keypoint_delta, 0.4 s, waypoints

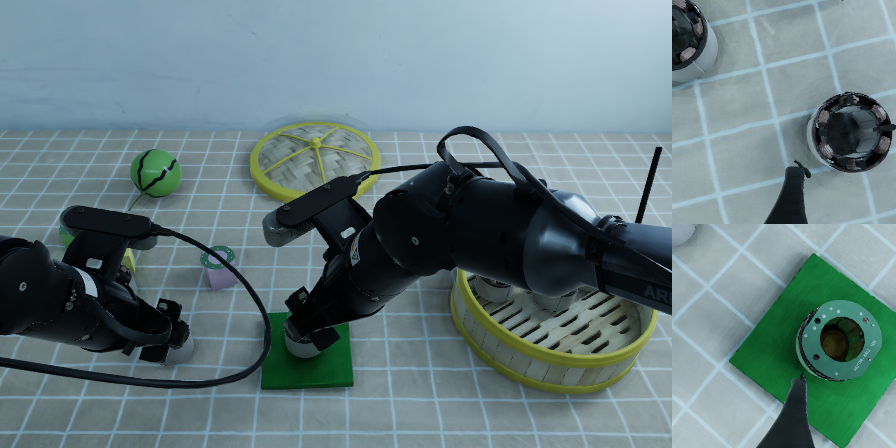R -5 415 338, -32 88 35, 73 0 68, 63. L -192 433 323, 13 87 47, 97 0 -25, 64. Camera 514, 0 67 75, 100 -1 0

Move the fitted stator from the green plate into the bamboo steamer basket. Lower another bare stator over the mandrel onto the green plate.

R472561516496500494500500502 L508553528504501498495501501
